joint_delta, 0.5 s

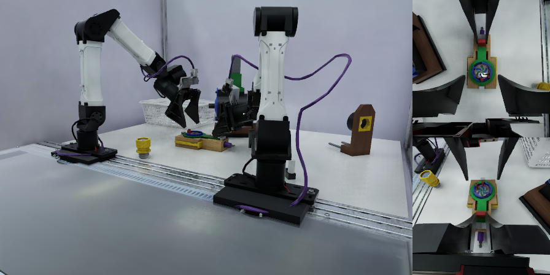R joints 24 106 45 23 -63 -33, 284 -14 68, -4 96 -28, 100 4 -2, 22. L joints -19 94 55 -26 51 59, 283 94 91, 2 -82 -57, -100 -2 0, 85. Camera -598 -497 284, 83 50 -23, 51 -86 0

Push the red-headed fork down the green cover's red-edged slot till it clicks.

R502534497477527494479 L500500500500500500501
